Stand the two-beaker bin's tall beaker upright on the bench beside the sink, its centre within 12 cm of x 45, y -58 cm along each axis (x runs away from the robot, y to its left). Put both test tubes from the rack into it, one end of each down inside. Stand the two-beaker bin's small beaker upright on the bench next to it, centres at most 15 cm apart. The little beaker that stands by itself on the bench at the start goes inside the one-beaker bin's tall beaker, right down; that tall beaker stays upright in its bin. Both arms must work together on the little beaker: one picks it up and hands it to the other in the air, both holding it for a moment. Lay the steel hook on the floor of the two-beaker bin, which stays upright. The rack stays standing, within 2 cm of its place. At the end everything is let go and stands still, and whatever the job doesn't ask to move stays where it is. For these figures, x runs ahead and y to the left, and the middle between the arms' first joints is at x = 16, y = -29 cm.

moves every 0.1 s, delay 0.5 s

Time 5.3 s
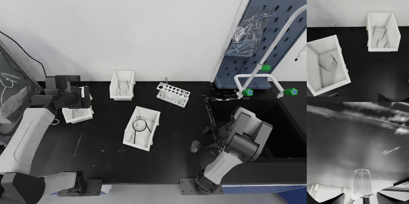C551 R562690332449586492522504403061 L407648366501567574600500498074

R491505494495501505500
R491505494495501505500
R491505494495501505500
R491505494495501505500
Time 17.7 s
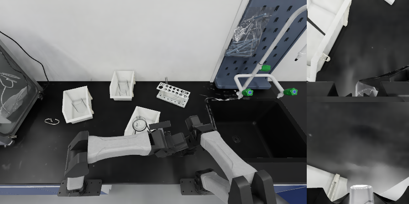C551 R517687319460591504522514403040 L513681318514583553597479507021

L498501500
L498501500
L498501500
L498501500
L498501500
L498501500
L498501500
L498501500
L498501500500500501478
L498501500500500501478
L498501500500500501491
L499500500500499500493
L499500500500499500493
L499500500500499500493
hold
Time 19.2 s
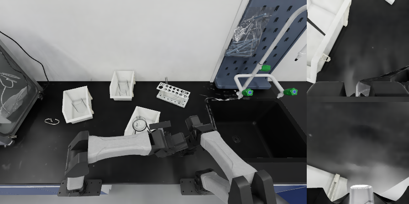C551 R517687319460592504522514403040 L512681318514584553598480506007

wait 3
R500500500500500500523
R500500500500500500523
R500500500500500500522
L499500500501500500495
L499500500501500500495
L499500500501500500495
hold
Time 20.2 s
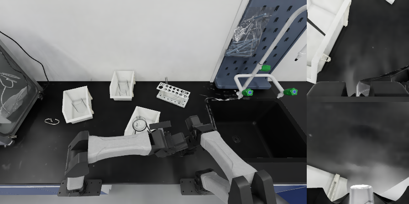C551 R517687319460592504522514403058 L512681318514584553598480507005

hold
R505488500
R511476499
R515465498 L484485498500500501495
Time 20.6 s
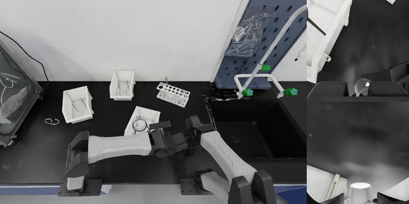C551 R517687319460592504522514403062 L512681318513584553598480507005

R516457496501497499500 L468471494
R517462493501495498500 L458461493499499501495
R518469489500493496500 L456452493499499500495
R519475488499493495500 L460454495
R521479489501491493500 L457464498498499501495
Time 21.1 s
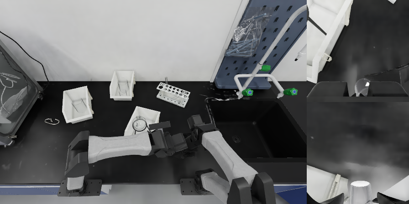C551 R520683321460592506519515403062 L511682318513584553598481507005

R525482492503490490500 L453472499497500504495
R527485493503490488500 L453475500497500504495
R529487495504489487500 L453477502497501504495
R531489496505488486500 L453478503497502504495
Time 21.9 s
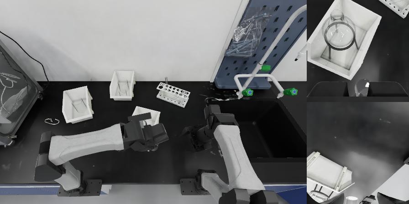C551 R532666321468594513528522407062 L488664319507584553598484513005

R532491498506488484500 L458486510497504503495
R532491498506487484500 L458487510496504503495
R532490498506487484500 L458488510497505503495
R532488498507487484500 L460488511497505503495
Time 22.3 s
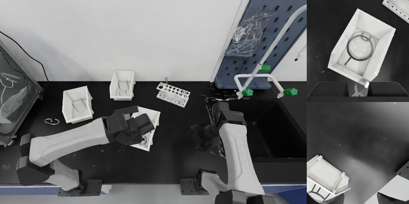C551 R541663321478596518539526412062 L474659325503585553598487516005

R532487498507487484500 L461489512497506503495
R532486499508487484500 L463489513498506502495
R532486500508487484500 L465490514498506502495
R533486501508487483500 L466490516499506502495
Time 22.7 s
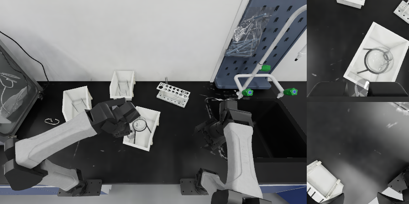C551 R549662322488596523550526418062 L460656332498585552598490520005

R533485503509487483500 L469490518499506501495
R534484505510487482500 L470489520500506500495
R535483507511487482500 L472487523502507499495
R535483507511487482500 L475486527503507499495
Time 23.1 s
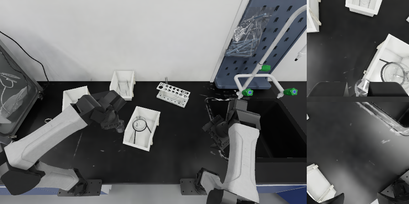C551 R557659321496596529561525425062 L447654339493586551597495522005

R535482508511487482500 L477485531505507499495
R534481509511486482500 L478484535506507499495
R532480510511485483500 L478484537506506499495
R531479511512485483500 L477484539506506499495
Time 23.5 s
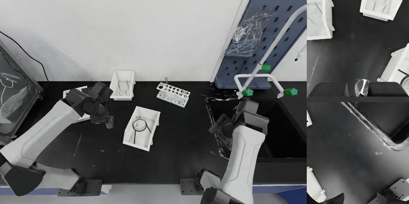C551 R565657320505593536570522432062 L433655345487588546597501525005

R531479511512485483500 L476484539507506499495
R530478511512485483500 L476485539507506499495
R529478511512485484500 L475485539507506500495
R529478511512485484500 L474484540507506500495
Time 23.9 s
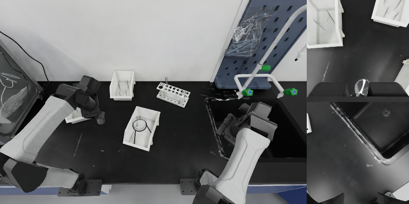C551 R575655320514589543578516440062 L422654352484588545596504526005

R528478511511485484500 L474484540507506501495
R525479511510485485500 L473484540507505501495
R522480512509486486500 L472485540507505501495
R521481511508488487500 L472486540507505501495
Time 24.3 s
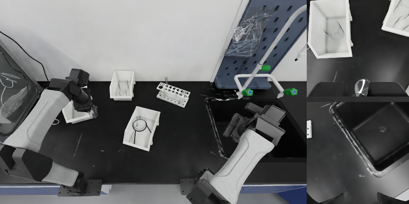C551 R583652320520583551585511449062 L410653360481588544596507528005

R516484510506491490500 L471486540507505502495
R512487509505493493500 L471487540507505502495
R508489509504495495500 L470487539507504502495
R507490508503496496500 L469489539506504502495
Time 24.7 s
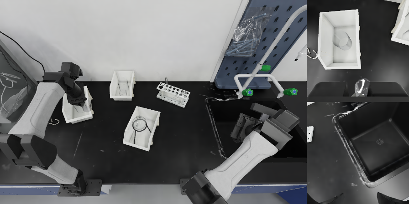C551 R590649321524576560590505458062 L400652370478587544595509529005

R507491507502497496500 L468490538505504502495
R507491506502498497500 L470493536504504502495
R506491506502498497500 L473500530501504501495
R506491506502498497500 L478505524499504500495
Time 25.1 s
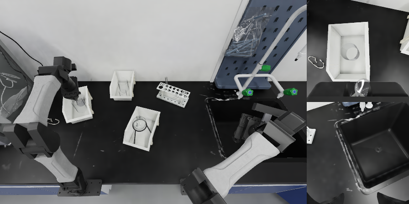C551 R592647322524573564593502463062 L389652379476586544594511531005

R506491506502498497500 L484508518497505499495
R506491506502498497500 L488508513497505499495
R506491506502498497500 L493504509497505499495
R505493505502498497500 L497504504497504498495
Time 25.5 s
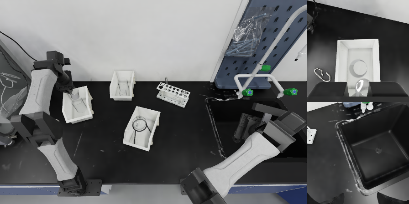C551 R593647322524573564593502464062 L377652391472584547593513533005

R503496504 L500504503498504498495
R501498502 L502505500498504497495
L503506501498504497495
L502508501497504497495
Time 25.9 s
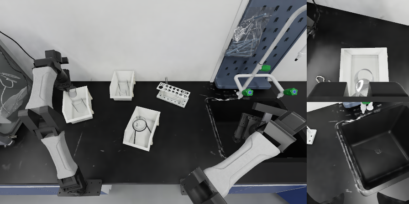C551 R593646322524572565593501464062 L371657396472585544593514533005

L502511501497504497495
L502510501497504498495
L502504501499503498495
L502503501499503498495
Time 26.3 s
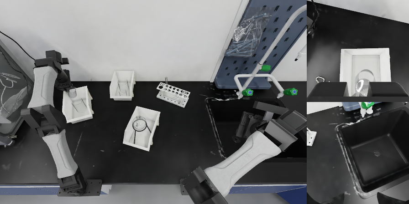C551 R594645323525571566594500465062 L371658397472586543594514532005

L502503501499503498495
L502503501499503498495
L502503501499503498495
L502502501499503498495
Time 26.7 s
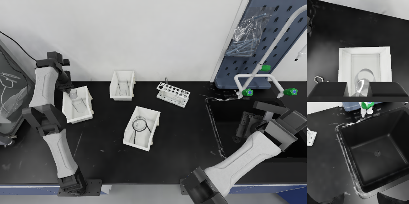C551 R594645323525571566594500465062 L371660397473587541594514532005

L502501501499503498495
L501498501
L501495501
L501493501
L501493501
L501493501
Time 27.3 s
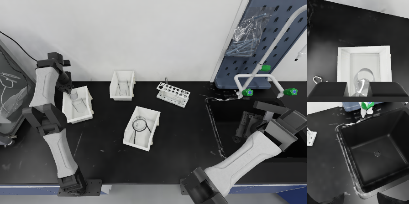C551 R594645323525571566594500465062 L371662397475589539594514530005

L501493501
L501493501
L501493501
L501493501
L501493501
L501493501
L500493501
L500494501
L500495501
L500495501
L500495501
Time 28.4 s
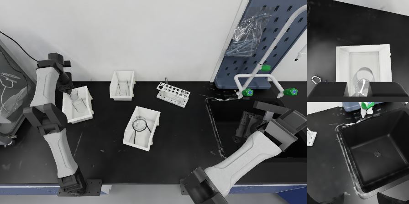C551 R594645323525571566594500465062 L371663397476589539595513529005

L500496501
L500496500
L500497500
L500507501498500500495
L500517501496500499495
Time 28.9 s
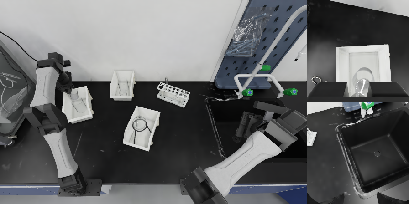C551 R594645323525571566594500465062 L371662397476589539595513529005

L499526501494501499495
L498533501493501498495
L496537500493500498495
L494538502494500499495
L492538505497500499495
L491535508499500500495
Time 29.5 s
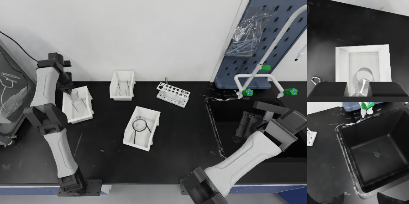C551 R594645323525571566594500465062 L371664398476590538595513529005

L493525509
L494522511
L496520511503501501495
L497521510503501501495
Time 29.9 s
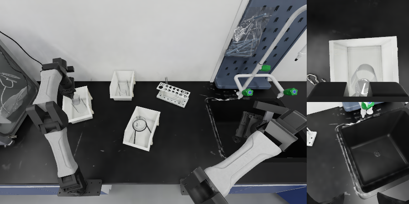C551 R594645323525571566594500465062 L370675395478593529595514527005

L497517509503501501495
L497514510504501501495
L497512509504500501495
L497512509504500501495
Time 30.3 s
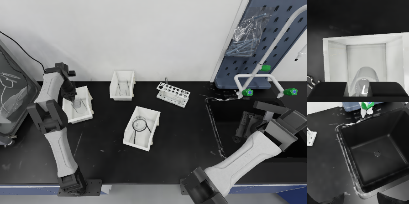C551 R594645323525571566594500465062 L369682395479594526595514527005

L497511509504500501495
L497510509504500501495
L497507508504500501495
L498506508504500501495
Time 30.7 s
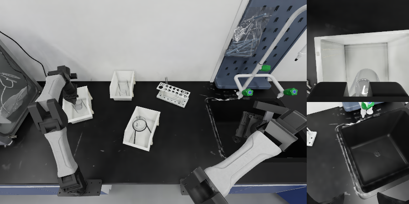C551 R594645323525571566594500465062 L369686395479594526595514527005

L498504507504500501495
L498503507504500501495
L498501507504500501495
L498500507504500501495
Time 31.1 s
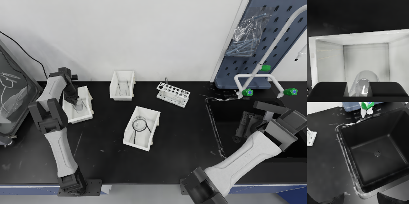C551 R594645323525571566594500465062 L369689396479594526595514527005

L498500507504500501495
L498500507504500501495
L498500507504500501495
L498500507504500501495
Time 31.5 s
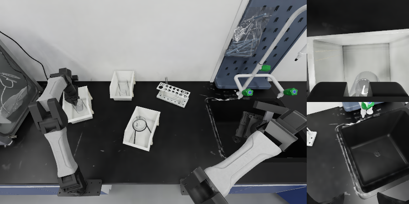C551 R594645323525571566594500465062 L369689396479594526595514527005

L498500506504500501495
L498499506503500500495
L499498504
L499496504
L499496504
L499496504
L499496504
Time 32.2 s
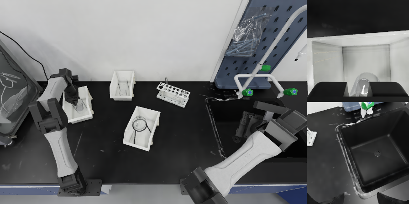C551 R594645323525571566594500465062 L369691396479594527595514527005

L499496504
L499496504
L499496504
L499496504
L499496504
L499496504
L499496504
L499496504
L499496504502500501514
L499496504502500501507
L499496503502500501506
L499496502501500501493
L500497501501500501505
L500497501
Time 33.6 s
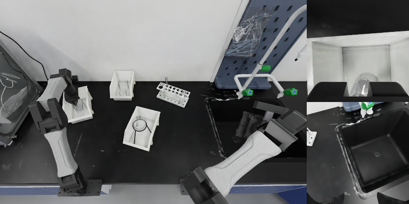C551 R594645323525571566594500465062 L369691397479594527595513527005

L500497501
L500497500
L500483500
L500470500
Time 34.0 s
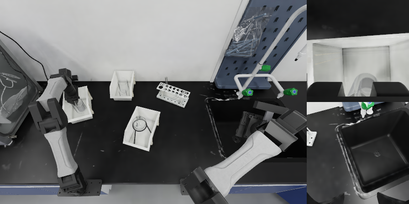C551 R594645323525571566594500465062 L368690397479594528595513527011

L501457497
L504456489499500500500
L507463478495500499500
L509467472492500499500
L514463474494501499500
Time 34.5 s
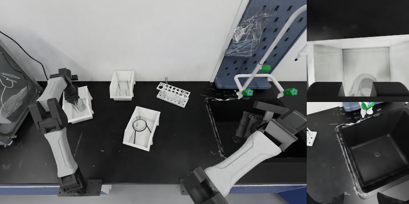C551 R594645323525571566594500465062 L368687399478593531595513528011

L518461479497502499500
L529474484497504498511
L540481489497506497511
L551488497499508497506
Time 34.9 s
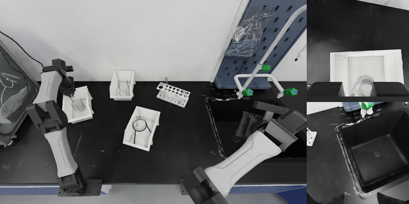C551 R594645323525571566594500465062 L368672400477590537595513528011

L555486502502508497500
L552488504504507497500
L548489506506506497500
L545492510507505497500
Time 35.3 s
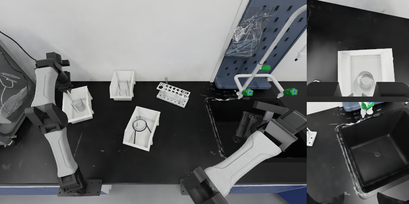C551 R594645323525571566594500465062 L371663399478589540596512526024

L544493515508505497500
L546494517509505496500
L546496517509505496500
L546498516508505496500
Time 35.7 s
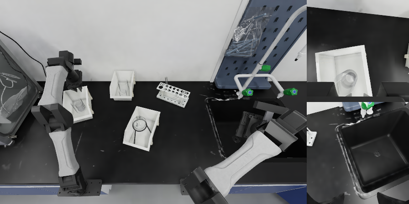C551 R594645323525571566594500465062 L387662402484589543598510516022

L546496517509506497500
L546496518509506497500
L545500518508506497500
L544505518507505496500
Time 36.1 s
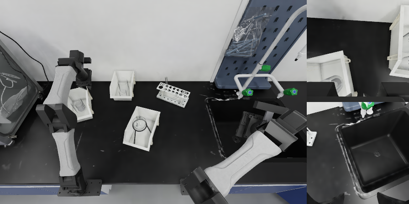C551 R594645323525571566594500465062 L400663407490586549599507509022

L544511519506505496500
L543520519505505497500
L541529519503505497500
L530531514500503498500
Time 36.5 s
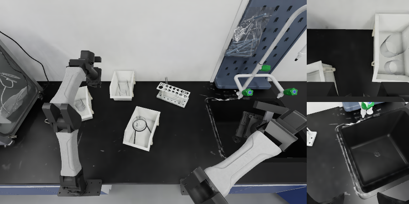C551 R594645323525571566594500465062 L414662413496582557600504501022

L522535512
L517534510498501499500
L515534509
L515532506
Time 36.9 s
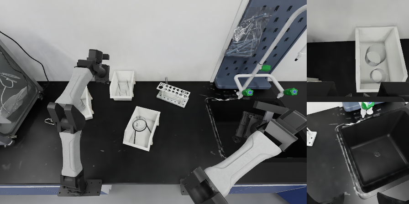C551 R594645323525571566594500465062 L426661419503576565600502494022

L514531504
L511530502497500499500
L509529501497500499500
L508529500496500499500
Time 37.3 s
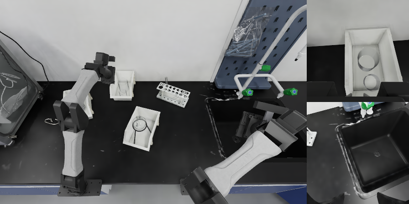C551 R594645323525571566594500465062 L430667423505574567600501492022

L508525500497500499500
L507524501
L507526500496499500500
L507523498496499500500
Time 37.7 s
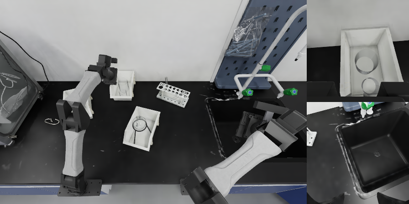C551 R594645323525571566594500465062 L432672425506574567600501491022

L506521497496499500500
L506519497496499500500
L506519496496499500500
L506519495495499500500
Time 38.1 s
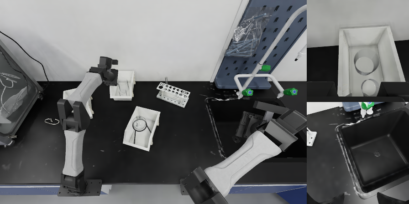C551 R594645323525571566594500465062 L432674426506574567600500490022

L506519495495499500500
L506519495495499500500
L506519495495499500500
L506519495495499500500
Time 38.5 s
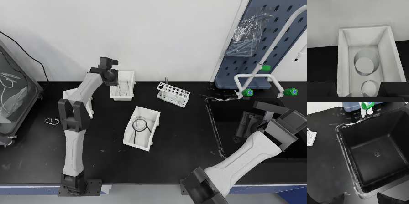C551 R594645323525571566594500465062 L432674426506573568600500490022

L505517495496499500500
L504512495497500500500
L501507496
L499502499
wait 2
